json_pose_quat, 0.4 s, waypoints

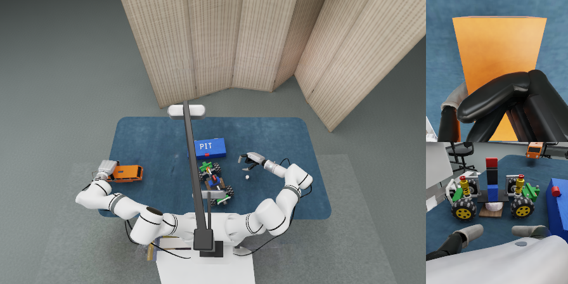R 368 -187 116, -34 84 -43, 92 38 0, 42, tips -2 89 131, -16 125 153, -14 79 81, -30 80 71, -46 83 61. L 343 589 107, 0 -16 -99, 100 3 -1, 77, tips 4 73 140, 17 144 150, 18 80 81, 34 81 71, 54 79 71. Camera -100 -13 1288, 48 0 -88, -2 -100 -1
{"right": {"position": [0.368, -0.187, 0.116], "rotation": [0.445, -0.469, -0.702, -0.298], "gripper": 0.042, "thumb": [-0.002, 0.089, 0.131], "index": [-0.016, 0.125, 0.153], "middle": [-0.014, 0.079, 0.081], "ring": [-0.030, 0.080, 0.071], "little": [-0.046, 0.083, 0.061]}, "left": {"position": [0.343, 0.589, 0.107], "rotation": [0.057, 0.693, 0.716, -0.060], "gripper": 0.077, "thumb": [0.004, 0.073, 0.140], "index": [0.017, 0.144, 0.150], "middle": [0.018, 0.080, 0.081], "ring": [0.034, 0.081, 0.071], "little": [0.054, 0.079, 0.071]}}

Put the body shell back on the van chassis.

{"right": {"rotation": [0.445, -0.468, -0.702, -0.299], "gripper": 0.048}, "left": {"position": [0.349, 0.435, 0.163], "rotation": [0.054, 0.790, 0.606, -0.072], "gripper": 0.031, "ring": [0.033, 0.081, 0.071]}}
